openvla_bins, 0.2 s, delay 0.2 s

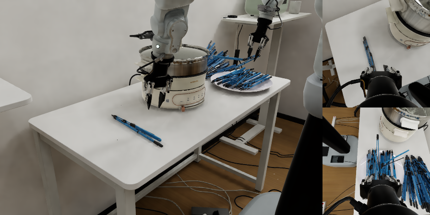R 438 -236 1394, -26 94 24, -73 -35 59, 31. L -24 -6 972, -15 82 56, 89 -14 44, 38. Camera 483, 0 -92 -40

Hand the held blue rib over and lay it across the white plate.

131 134 135 128 128 128 1 123 134 128 127 121 124 113
